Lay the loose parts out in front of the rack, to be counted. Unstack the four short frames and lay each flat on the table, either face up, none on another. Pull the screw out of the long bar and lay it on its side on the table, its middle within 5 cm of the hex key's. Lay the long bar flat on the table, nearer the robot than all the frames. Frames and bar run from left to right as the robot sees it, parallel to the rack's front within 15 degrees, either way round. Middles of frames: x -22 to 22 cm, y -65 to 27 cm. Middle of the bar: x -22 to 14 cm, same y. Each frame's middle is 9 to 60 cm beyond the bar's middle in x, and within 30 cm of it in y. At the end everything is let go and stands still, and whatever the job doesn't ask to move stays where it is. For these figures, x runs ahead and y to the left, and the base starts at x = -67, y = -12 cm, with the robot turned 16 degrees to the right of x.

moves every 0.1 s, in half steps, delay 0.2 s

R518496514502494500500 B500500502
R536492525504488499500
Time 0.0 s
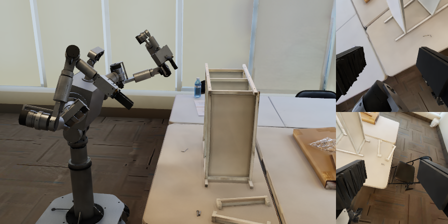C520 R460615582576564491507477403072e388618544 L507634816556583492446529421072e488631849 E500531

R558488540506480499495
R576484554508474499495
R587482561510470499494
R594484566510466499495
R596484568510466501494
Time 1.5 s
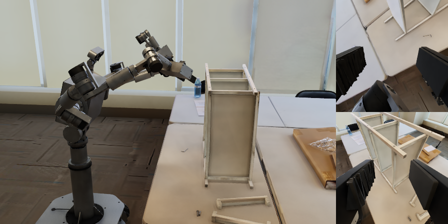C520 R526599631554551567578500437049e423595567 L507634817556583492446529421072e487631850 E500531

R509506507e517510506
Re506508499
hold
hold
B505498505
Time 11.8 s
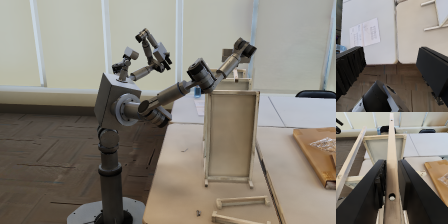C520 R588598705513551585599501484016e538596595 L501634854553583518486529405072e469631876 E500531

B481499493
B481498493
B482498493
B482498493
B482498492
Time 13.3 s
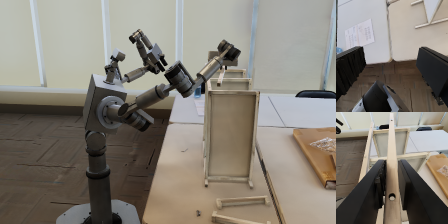C520 R570598688518551584598501479016e515596581 L492634842554583515481529406072e461631865 E500531

B481498492
B481498492
B482498492
B482498493
B482498493
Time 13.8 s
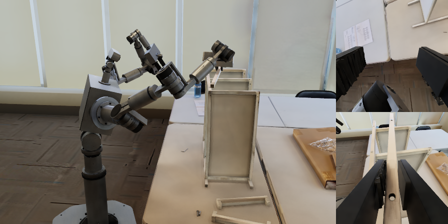C520 R565598683519551584597501477016e507596577 L489634838554583514479529407072e459631862 E500531

B482498493
B481499492
B481499492
B481499492
B481498492
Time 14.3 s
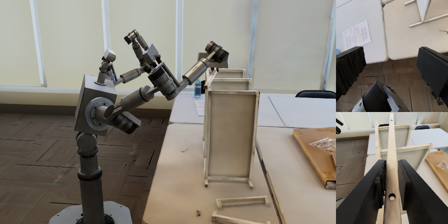C520 R559598677521551584597501475016e499596573 L486634834555583513477529407072e456631858 E500531

B482498493
B482498493
B482498492
B482498492
B481498492
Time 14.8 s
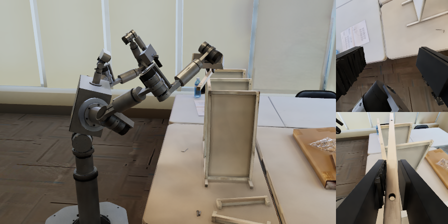C520 R552598672523551583596501473016e490596568 L482634830555583512476529408072e453631854 E500531

B481499492
B486499495
B491499497
hold
hold
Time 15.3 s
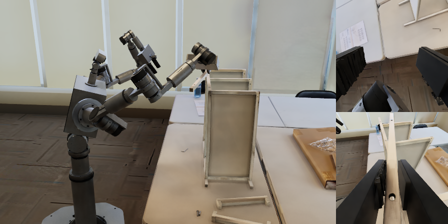C520 R546598667524551583596501472016e484596565 L479634826555583511474529408072e451631852 E499531

hold
hold
E400572
E400572
E446526
E488502
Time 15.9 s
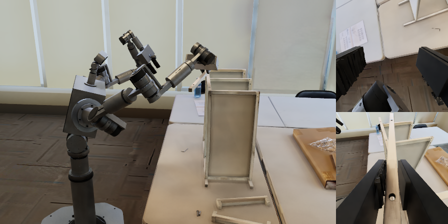C520 R546598667524551583596501472016e483596564 L479634826555583511474529408072e450631851 E490540

hold
hold
R486496484500496500490
R471492466500492500490
R449492441500488500490 Le475490526
R433496423500484500490 Le466486533
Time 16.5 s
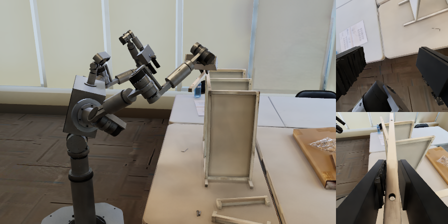C520 R543598664522551583596501474016e482598562 L479634826555583511474529408072e450631852 E480545

R424516418502484498490 L499500506
R422534418502484498490
R427560427502488500490
R435580439502490500490 Le468486529
R443596454500492500490 L510506482499504504500e476486519
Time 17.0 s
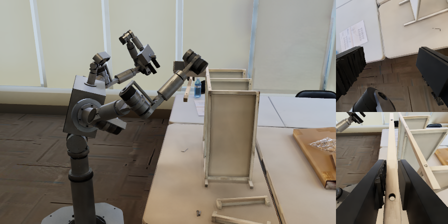C520 R522604643509550586599500489016e473612544 L479634826555583510474529408072e447630854 E480545

R452608464500496500490 L518514469499504508500
R458616476 L531526437498510514500
R466616485 L541536417497514519500
R470622490 L543546405497516521494
R475622495 L542554399497516523494
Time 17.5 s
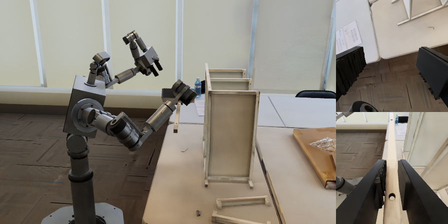C520 R511631634506551586600501493016e464634532 L484638816549587506467526409072e448629852 E480545

R478624499 L538558398497514523495
R478624501500502502490e453592495 L534562400497512521500
R476624503e454594502 L531566403497512519495
R477618509502502500490 L527568403499510518500
R475620512 L523574404501508518500
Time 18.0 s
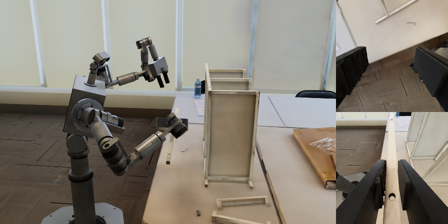C520 R504665634506551586600501492016e451656527 L494653789531595498451514414063e460633836 E480545

R472622514500502502490 L519576404500510516500
R471622520 L515578409500508514494
R469620525e449578527 L512582411500506514494
R469614535500502502490e454580535 L508584416500506512495
R468610545 L506586416502506512500
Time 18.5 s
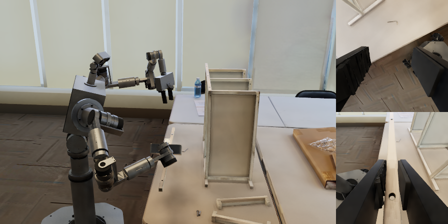C520 R496702638507551586600501491016e437677531 L499675761513599496442505419057e467641817 E480545

R462600560 L501588419501508510495
R460592572 L499590421501506508500
R462584574 L495594424503506508500
R464580572 L493594426503506506500
R476564546 L490594429503506504494
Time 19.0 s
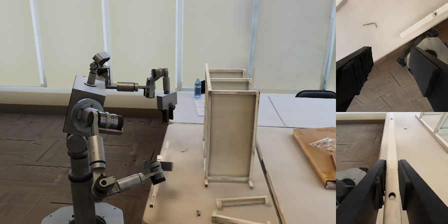C520 R488727652509551586599501489016e429693540 L498697740504600497437500422051e469650801 E480545

R489548522 L486596433503508504494
R497536508 L485592438502508502495
R498528502 L485588439502506500500
R500524500 L489570455502506498500
R498524500 L493554469502506498500
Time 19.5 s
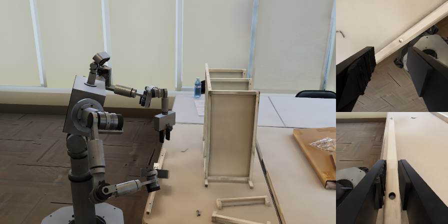C520 R484743661508551586599501490016e425702549 L492724718498600499431499427043e465660784 E480545

R498514500 L502528486
L510506503
L515500504
L515500504
L515500504
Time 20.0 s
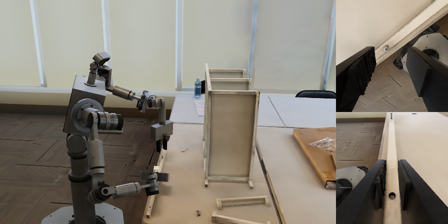C520 R484745661508551586599501490016e424703550 L489731713498600501429499430043e463664777 E480545

L515500506
L509500505
L506500501
hold
hold
hold
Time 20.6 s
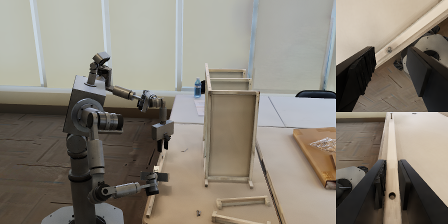C520 R484746661508551586599501490016e424703550 L490731714499600500429500429043e463663778 E480545

hold
L501518504500500500487
L499538506500500500487
L499548506500498500492
L499552506500498500495
L499542504
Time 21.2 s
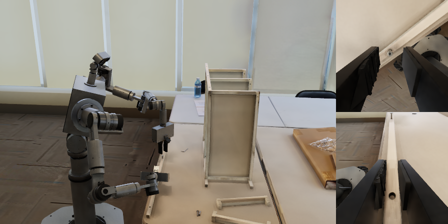C520 R484746661508551586599501490016e424703550 L490738714500600500430499429028e463666779 E480545

L498532502
L500516500500500500473
L500504500500500500473
L500500500500500500492
L500500500500500500492
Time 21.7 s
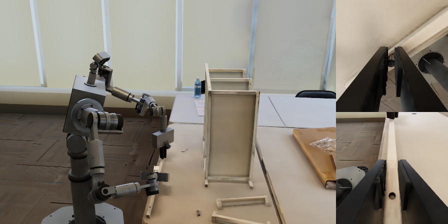C520 R484746661508551586599501490016e424703550 L491745715499600500430500428009e461670779 E480545

L500500500500500500492
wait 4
L500482500
L500464500
L502450500
L502444500
R500500502500500500515 L517466520495486480492
R502498502500500500515 L530490540491472463492
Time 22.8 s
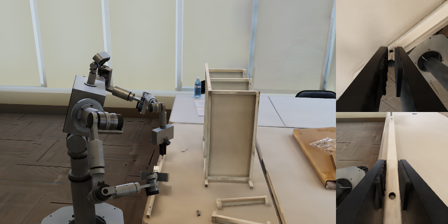C520 R484746661508551586599501490016e424703550 L490737715499600500430500429009e462668781 E480545

R502498500500500500505 L534512554490466459492
L535524558487464455492
R502480500 L533526562487464455492
R504458497500502500500 L536524564489464455492
R531450477498516502500 L536518564489464455492
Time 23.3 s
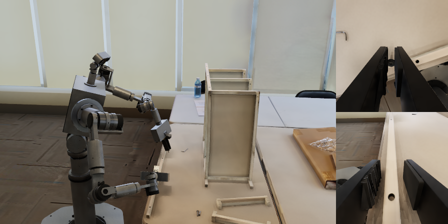C520 R484744661509550586599501489032e424702549 L499736726536593495456513411009e462674798 E480545

R557448459495526505500 L536514566489464455492
R579468444493534505500 L538512567489462455492
R597490433493542505500 L536508569489462455492
R601492433493544505500 L536508568487466455492
R602488435491542507500 L536512568488466457492
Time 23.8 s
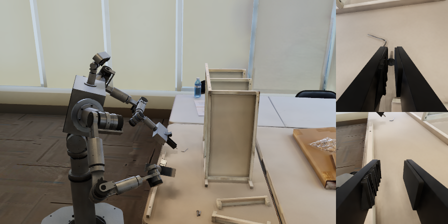C520 R501734650528555579593505463032e427697544 L512739745576565508502510401009e453688809 E480545

R604484436491540507500 L526522551494474471492
R606482438492540503500 L514528530497484482492
R605480440495542505500 L506528515499492490492
R606480438493542505500 L501530506
R604478438493542505509 L500516502500500498514
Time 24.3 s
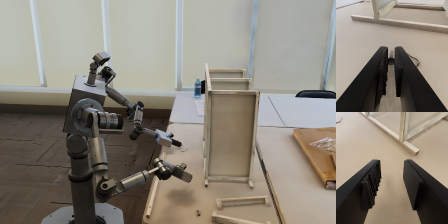C520 R526731633550563560572507431032e434696544 L518744757587545522524501403009e447695810 E480545

R604476440493542505509 L500502502500500498514
R606476440493542505509e583500530
R606476438493542505508e588494534
R602476441493540505510
R599476443495540505508
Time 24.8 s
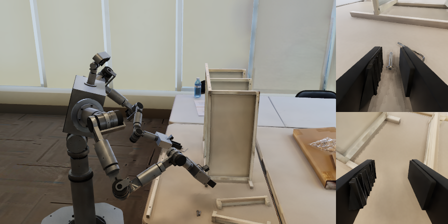C520 R555727615565570530538505407047e452698552 L519747757587544522525501403023e446696809 E480545

R579478458496532503506
R558482469496524503505
R530490485498512502500
R510492501
hold
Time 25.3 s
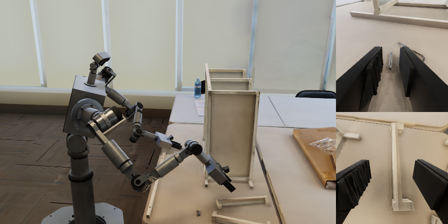C520 R575724603566574506509501400060e470697562 L518747758587544522525500403023e446696809 E480545

hold
hold
hold
R512510498500498498492 L499480506499498504500
R525524494500498500492 L497458510497500507500
R539540490500498500483 L502444542493500521508
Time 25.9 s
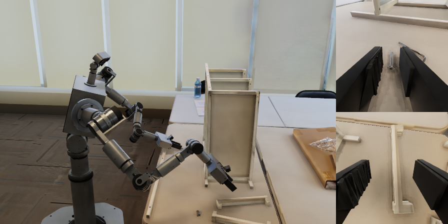C520 R576723603567574506509501400058e471697564 L518746758587545522525501403023e446695811 E480545

R551550493500496500484 L505440576491500536508
R533552493500498502492 L509440592488498540511
R516546498500498500495 L510448598488498544509
R506538501 L510458581491498536507
R500532500 L512464567492498527506
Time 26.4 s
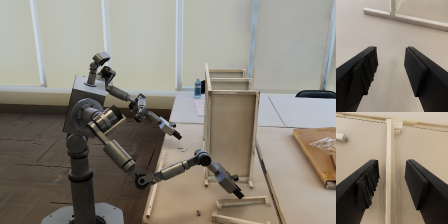C520 R586735600567574508511500401036e472698567 L518734774569570518524501403038e449684828 E480545

R500516500500500500465 L507480533494500515500
R500504500500500500465 L501494510
R500498500500500500486
R500498500500500500486
R500498500500500500486
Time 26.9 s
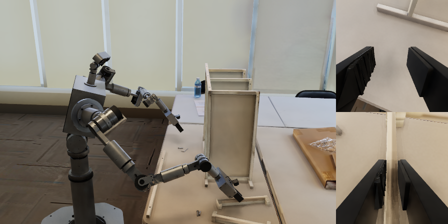C520 R586740601567574508512500401016e470698566 L520728785557581515525500403045e449675838 E480545

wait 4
R496480503
R490460501500496500490
R452454505502478500490
R417456510500462500490
R392476507498454500490
R380490509500450500490
R376502505498448500490
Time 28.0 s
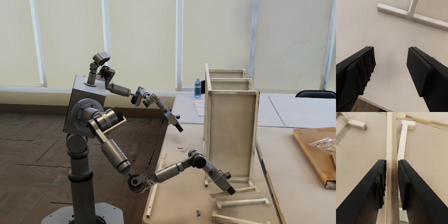C520 R573731604563574523533501406016e465695557 L520728785557581515525500403045e449675839 E480545

R376506506498448500490
R377508513498448502490
R378510521498448502490e440466458
R382510535500452502490e451476471
R388508548500456502490
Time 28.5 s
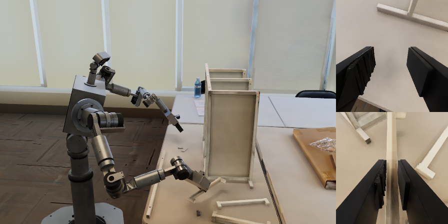C520 R540731608544574551575500434016e445688539 L520728785557581515525500403045e449675839 E480545

R407508572500464500490
R424510592500470500490
R451506608500478500490
R477504617500486500490
R492504623500486498490
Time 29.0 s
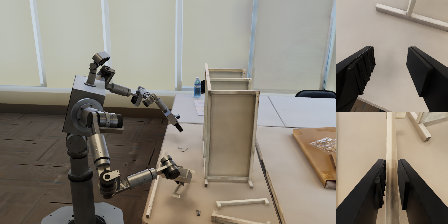C520 R513733630522575563594501466016e443689540 L520728784557581514525500403045e450675838 E480545

R502502625502486498490
R512498626502486500490
R521494628502486498490
R527492627502486498490
R531494627502488500490
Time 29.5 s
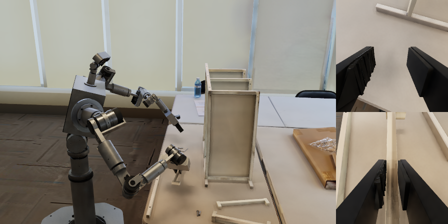C520 R514734663514574565598500478016e461701561 L520728784557581515525500403045e450675838 E480545

R533494625502488498490
R532494623502486498490
R528506605500488500490
R524514594500490500490
R510532553
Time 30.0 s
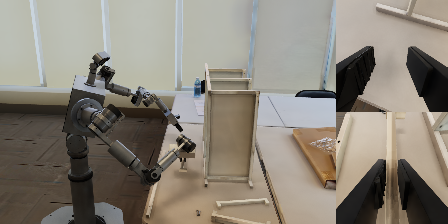C520 R521735692508574567599500488016e475705587 L520728785557581515525500403045e449675838 E480545

R502544516
R500540502
R498530500
R498514500500500500514e485510506
R498504498500500500514e489508506
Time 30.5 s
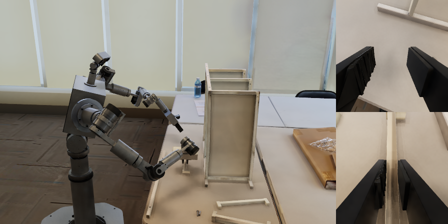C520 R524744701505575566600500492016e477705598 L520728785557581515525500403045e449675839 E480545

R500500500
hold
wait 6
R499478496500502500500
R499458492500504500500
R502452457502520500500
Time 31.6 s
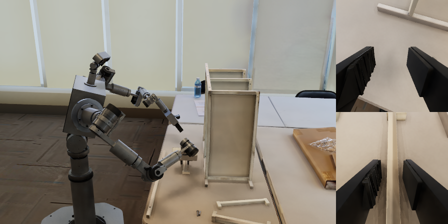C520 R523744701505575566600501492030e474707596 L520728785557581515525500403045e449675839 E480545

R501454423502534500500
R499476395500544498500
R499494379498552500500
R502504374498552500500
R511504377500552498500
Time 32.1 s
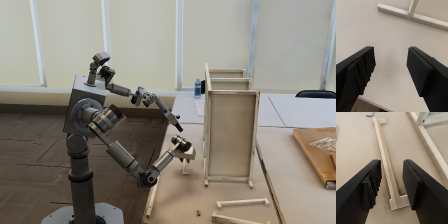C520 R524734684524574563593501463030e469708583 L520728785557581515525500403045e449675839 E480545

R525502379500550500500
R538500385498548502500
R555494393498546500500
R567490403500540500500
R575488406500536500504
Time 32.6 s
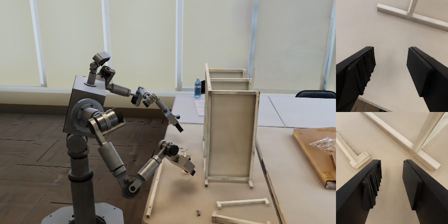C520 R533734649552574542562501421030e456707566 L520728785557581515525500403045e449675839 E480545

R580486410500532500500
R580488414500528500508e525476480
R582488413500528500507e530474482
R584488411500526500509
R585488415500526500508
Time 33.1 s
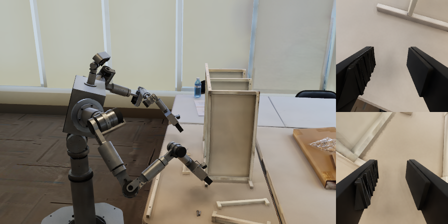C520 R552732626561575525538501407040e458704562 L520728785557581515525500403045e449675838 E480545

R583488417500524500510
R580488422500522500508
R562490438500518500506
R546490455502512498505
R523496476500506500500
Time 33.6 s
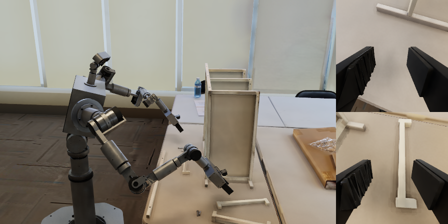C520 R575729602565575510514501401059e467699563 L520728785557581515525500403045e449675838 E480545

R503498495
hold
hold
hold
R510512503500500500491
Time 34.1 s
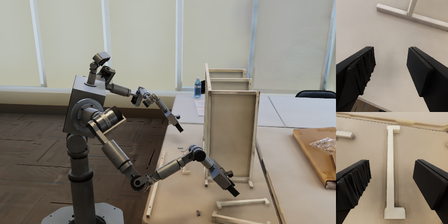C520 R578728599566575508511501401060e470698564 L520728785557581515525500403045e449675838 E480545

R521526505500500498491
R529540508500500500482
R536552511500500500484
R525550508502500500493
R509546505
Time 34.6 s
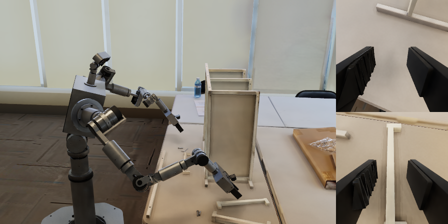C520 R585736601567574508511500401039e470699567 L520728785557581515525500403045e449675838 E480545

R504536501
R500528500
R500514500498500500465
R498504500498500500465
R500498500500500500486
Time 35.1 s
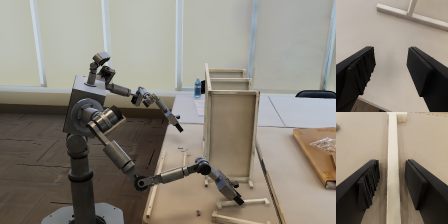C520 R587744602567574509512501401026e471701570 L520728785557581515525500403045e449675838 E480545

R500500498500500500486
R500498500500500500486
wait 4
R496478501500498500490
R494458501500496500490
R463448507502480498490
R427446515500464498490
R401470512498452500490
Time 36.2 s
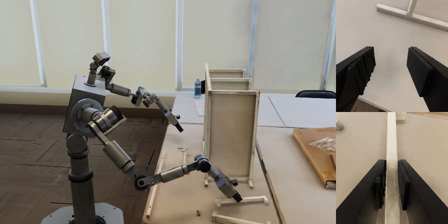C520 R584740603566574512517501401016e469700567 L520728785557581515525500403045e449675838 E480545

R385486516500444500490
R377498515500444502490
R379498513498444500490
R379498513498444500490
R378498511498444502490
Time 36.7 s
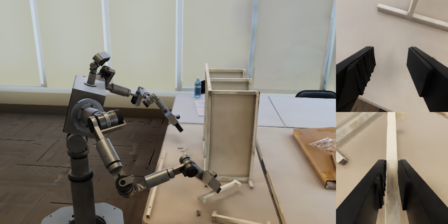C520 R552732610550574545567500425016e453693546 L520728785557581515525500403045e449675839 E480545

R380498521500444502490e460468463
R383498529500444500490e472474474
R405506558498448500490
R428512587500454500490
R452518588502462500490
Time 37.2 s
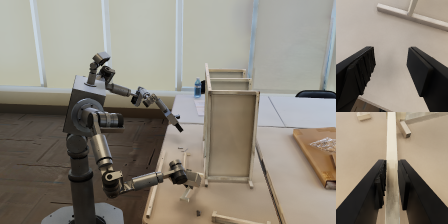C520 R521732618520574564595500470016e444688539 L520728785557581515525500403045e449675839 E480545

R469528577500472500490
R484538545500486500490
R498544512
R500540502
R500528502
